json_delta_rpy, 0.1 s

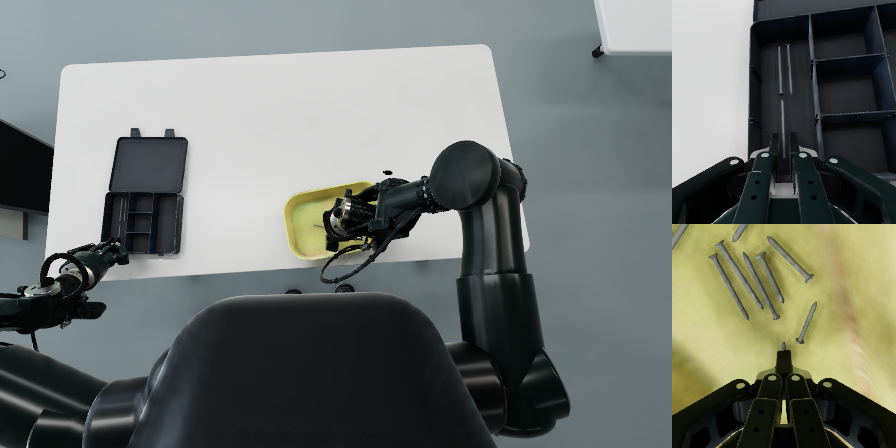R 274 -47 17, 6 20 -98, -96 29 0, 2. L 280 492 28, 54 5 -84, -12 -98 -13, 12. Camera 135 -49 935, 16 -1 -99, -8 -100 0

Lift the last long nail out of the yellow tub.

{"right": {"position": {"x": 0.0, "y": 1.0, "z": 7.0}, "rotation": {"roll": 0.9, "pitch": -0.6, "yaw": 0.7}, "grip": 0.00}, "left": {"position": {"x": 0.7, "y": -5.6, "z": 11.4}, "rotation": {"roll": 0.4, "pitch": 0.6, "yaw": -2.7}, "grip": 0.13}}
